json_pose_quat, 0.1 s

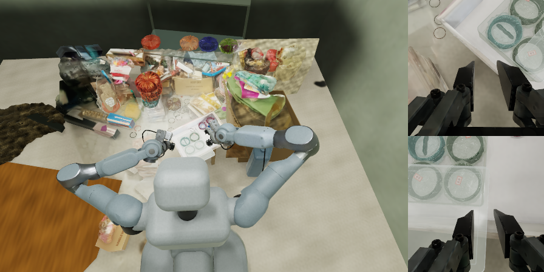R 469 -116 421, 33 25 -91, 54 -84 -3, 24. L 461 101 448, 54 -21 -82, -35 -94 1, 24. Camera -195 -47 1625, 51 -3 -86, -6 -100 0
{"right": {"position": [0.469, -0.116, 0.421], "rotation": [0.074, -0.940, -0.270, -0.197], "gripper": 0.024}, "left": {"position": [0.461, 0.101, 0.448], "rotation": [0.057, 0.939, -0.167, 0.296], "gripper": 0.024}}

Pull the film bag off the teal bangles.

{"right": {"position": [0.474, -0.125, 0.443], "rotation": [0.107, -0.912, -0.318, -0.235], "gripper": 0.065}, "left": {"position": [0.467, 0.089, 0.441], "rotation": [0.033, 0.948, -0.107, 0.298]}}
